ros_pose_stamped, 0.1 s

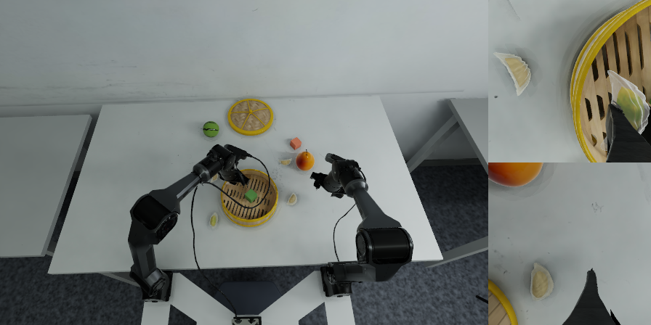R 285 -297 103, 19 -1 -98, -48 -87 -8, 54. L 335 39 105, 16 -10 -98, -49 -87 1, 17. Camera -130 -6 996, 52 0 -86, -2 -100 -2
right_pose: {position: {x: 0.2854, y: -0.2973, z: 0.1034}, orientation: {x: -0.963, y: 0.254, z: -0.091, w: 0.019}}
right_gripper: {position: 0.0536}
left_pose: {position: {x: 0.3351, y: 0.0391, z: 0.1050}, orientation: {x: 0.964, y: -0.250, z: 0.089, w: 0.031}}
left_gripper: {position: 0.0174}

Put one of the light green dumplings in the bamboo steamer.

right_pose: {position: {x: 0.2856, y: -0.2972, z: 0.1034}, orientation: {x: -0.963, y: 0.254, z: -0.091, w: 0.019}}
right_gripper: {position: 0.0539}
left_pose: {position: {x: 0.3444, y: 0.0000, z: 0.0974}, orientation: {x: 0.974, y: -0.205, z: 0.094, w: 0.021}}
left_gripper: {position: 0.0117}
